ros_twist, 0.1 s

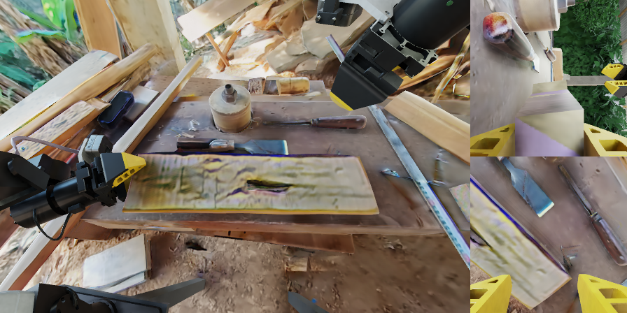R 351 -127 212, 14 26 -95, 84 -55 -3, 48. L 252 214 81, 57 -81 -13, 3 -14 99, 40. Camera 117 -6 404, 48 11 -87, 12 -99 -6

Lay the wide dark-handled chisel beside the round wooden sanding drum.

right_twist: {linear: {x: -0.005, y: -0.031, z: 0.004}, angular: {x: -0.03, y: 0.02, z: -0.08}}
right_gripper: {position: 0.048}
left_twist: {linear: {x: -0.003, y: -0.009, z: -0.002}, angular: {x: -0.03, y: 0.03, z: -0.02}}
left_gripper: {position: 0.000}
